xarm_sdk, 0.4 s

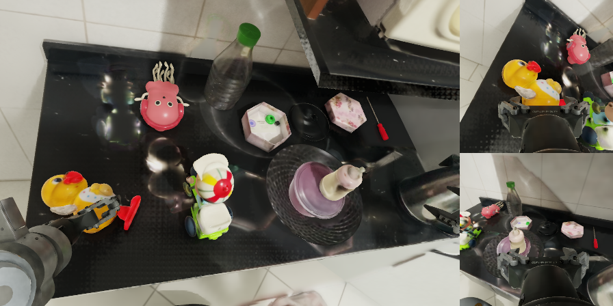R 299 -465 246, 76 29 -58, 36 -93 1, 102. L 385 234 50, 58 -32 -75, 18 -85 50, 102. Camera 175 190 690, 43 -35 -83, -16 -94 31
right.set_servo_cartesian([298.8, -465.4, 245.8, 179.3, -54.3, 21.7])
right.set_gripper_position(850)
left.set_servo_cartesian([385.4, 234.0, 50.1, 146.2, -25.7, 27.9])
left.set_gripper_position(850)

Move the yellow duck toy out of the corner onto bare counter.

left.set_servo_cartesian([384.8, 233.5, 46.4, 146.1, -25.9, 28.0])
left.set_gripper_position(503)
